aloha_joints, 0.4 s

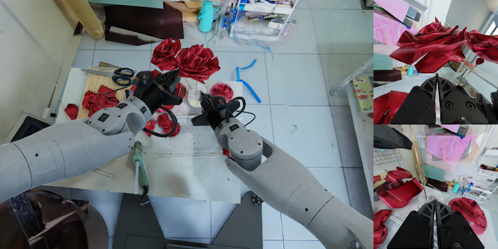R joints -43 -69 6 -62 63 -1 -15, 601 23 55, 78 45 -44, 50 -87 0, 0. L joints 19 -52 28 -74 -110 -30 -1, 618 95 153, 84 -49 -24, -41 -85 32, 2. Camera 269 41 734, 32 3 -95, 11 -99 1
[0.327, -0.906, 0.497, -1.297, -1.924, -0.530, -0.026, 0.02, -0.758, -1.213, 0.103, -1.075, 1.096, -0.016, -0.262, 0.00]

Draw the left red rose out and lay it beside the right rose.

[0.325, -0.905, 0.498, -1.302, -1.922, -0.530, -0.023, 0.00, -0.758, -1.212, 0.101, -1.075, 1.099, -0.007, -0.264, 0.00]
